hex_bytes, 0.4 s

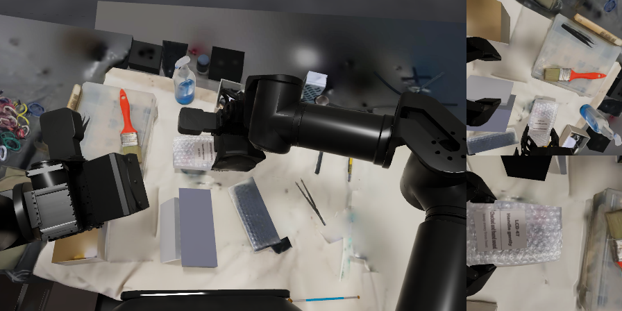R 60 804 297, -25 97 -3, -3 2 100, 79. L -128 648 152, 16 94 29, 94 -23 23, 56. Camera 846, 12 93 34, 99 -13 0

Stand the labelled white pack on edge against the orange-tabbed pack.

9907555449B8986BC1A4F82C8327F67B68097B5737
